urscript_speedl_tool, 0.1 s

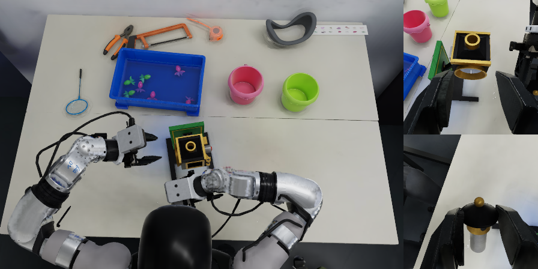R -66 869 156, -69 72 -10, -26 -12 96, 36. L -104 777 252, 80 56 22, 24 4 -97, 41. Camera 1079, 1 94 35, 100 -1 0

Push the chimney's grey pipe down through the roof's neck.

speedl(in_tool([0.061, 0.051, -0.120, -0.30, 0.59, 0.24]), a=5) # right
rq_move(255) # right
speedl(in_tool([0.000, 0.000, 0.000, 0.00, 0.00, 0.00]), a=5) # left
rq_move(127) # left
